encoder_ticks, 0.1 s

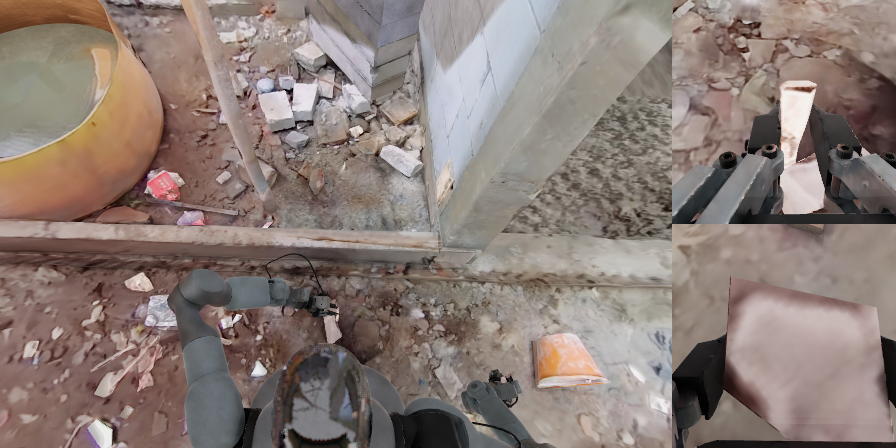R joints -94 30 7 81 118 31 35, 113 -681 82, 14 -63 -76, -97 -23 1, 75. L joints -12 -63 107 -75 -59 -21 19, 364 -27 158, -7 -76 -65, -100 9 0, 18. Camera 70 -11 1577, 43 0 -90, 3 -100 1
979,2387,2129,2972,3394,2397,2449,75,1912,1327,3262,1200,1380,1811,2265,18

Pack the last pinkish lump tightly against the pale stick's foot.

960,2375,2099,3027,3334,2412,2443,35,1912,1327,3262,1200,1380,1811,2264,0
